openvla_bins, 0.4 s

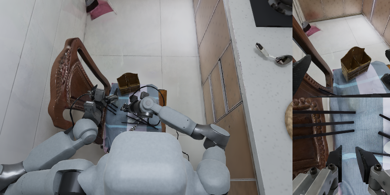R -146 80 1301, -53 16 83, 83 32 47, 23. L -198 -56 1063, 15 -63 76, 98 17 -5, 100. Camera 1379, 1 -38 -92

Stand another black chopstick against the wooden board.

143 136 138 167 129 50 61 128 128 128 128 128 128 255
